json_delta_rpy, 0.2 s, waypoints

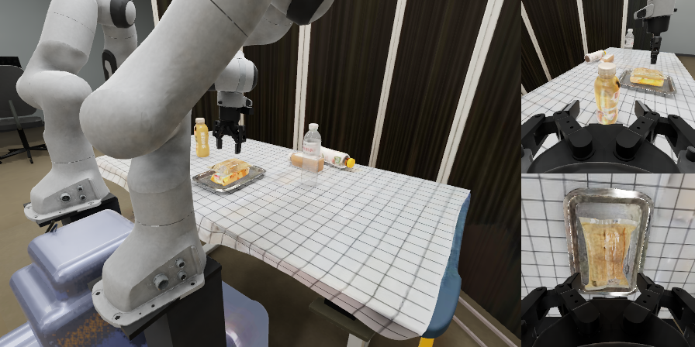R 407 -12 117, -12 0 -99, 1 -100 0, 85. L 483 365 149, 32 -88 -34, -94 -34 1, 85. Camera -227 -675 411, 72 58 -39, 63 -78 0

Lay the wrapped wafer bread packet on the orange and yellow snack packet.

{"done": true}
